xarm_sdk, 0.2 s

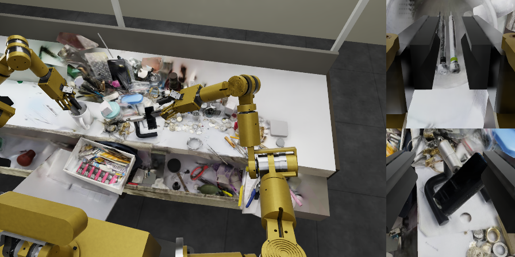R 516 12 213, 6 76 -64, 100 -7 0, 47. L 497 388 102, 3 -15 -99, -98 -18 0, 16. Camera -43 -263 1099, 49 11 -87, 23 -97 0
right.set_servo_cartesian([516.0, 12.4, 213.3, 179.9, -49.9, 86.0])
right.set_gripper_position(441)
left.set_servo_cartesian([497.4, 387.7, 102.4, 179.9, -8.9, -79.4])
left.set_gripper_position(148)

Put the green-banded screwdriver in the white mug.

right.set_servo_cartesian([516.3, 12.4, 213.2, 179.8, -50.0, 86.0])
right.set_gripper_position(446)
left.set_servo_cartesian([497.4, 388.1, 105.2, 179.9, -8.9, -79.7])
left.set_gripper_position(160)
